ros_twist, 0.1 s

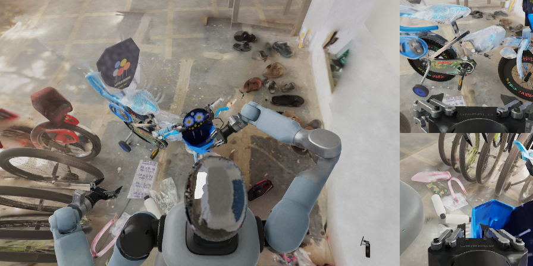R 470 1 616, -25 70 -67, 87 47 17, 24. L 298 459 559, 75 -30 -59, -38 -93 -2, 104. Camera -137 35 1660, 55 0 -83, 1 -100 1

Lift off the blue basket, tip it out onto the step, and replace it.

right_twist: {linear: {x: 0.000, y: 0.000, z: 0.000}, angular: {x: 0.02, y: 0.01, z: -0.02}}
right_gripper: {position: 0.031}
left_twist: {linear: {x: 0.000, y: 0.000, z: 0.000}, angular: {x: 0.00, y: 0.00, z: 0.00}}
left_gripper: {position: 0.104}
